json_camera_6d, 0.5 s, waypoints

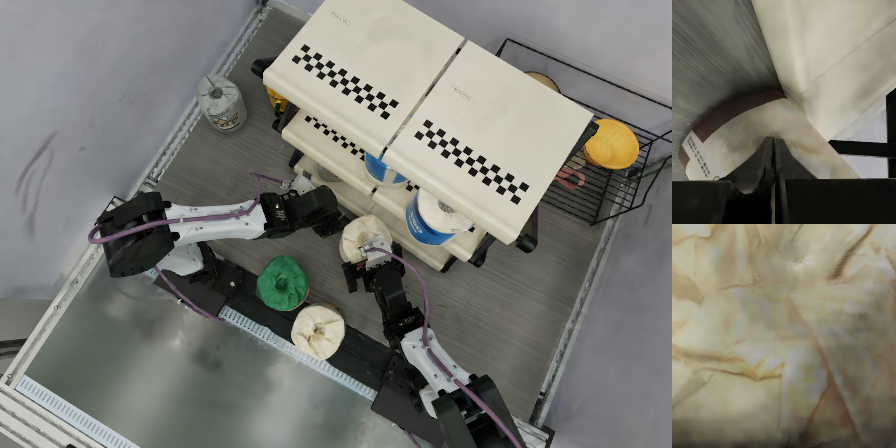R 80 92 967, -28 -63 73, 94 -34 7, 91. L 25 -8 945, 53 -10 84, 62 -64 -46, 0. Camera 988, 0 -21 -98
{"right": {"position": [0.080, 0.092, 0.967], "rotation": [-0.200, -0.701, -0.685, 0.938, -0.339, 0.073], "gripper": 0.091}, "left": {"position": [0.025, -0.008, 0.945], "rotation": [-0.586, -0.762, 0.274, 0.616, -0.640, -0.459], "gripper": 0.000}}

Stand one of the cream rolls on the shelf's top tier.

{"right": {"position": [0.052, 0.073, 0.912], "rotation": [-0.171, -0.645, -0.744, 0.923, -0.369, 0.108], "gripper": 0.090}, "left": {"position": [0.030, 0.019, 0.885], "rotation": [-0.488, -0.747, 0.451, 0.619, -0.661, -0.424], "gripper": 0.000}}
